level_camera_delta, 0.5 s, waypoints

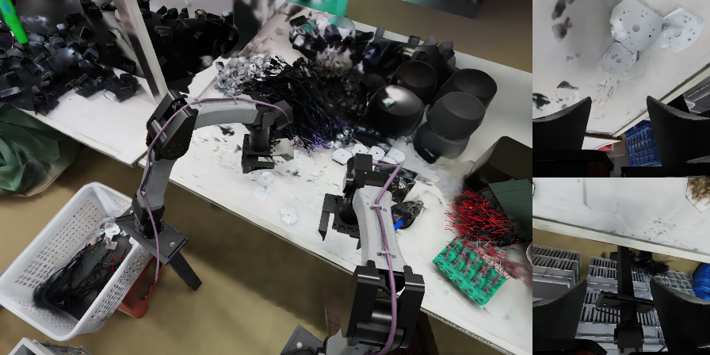R 196 779 293, 2 100 5, 97 0 -26, 86. L -61 839 583, -3 100 -2, -5 -2 -100, 76. Camera 908, 0 85 53, 100 0 0

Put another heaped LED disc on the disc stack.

R545476458508508498501 L527503492499525500499
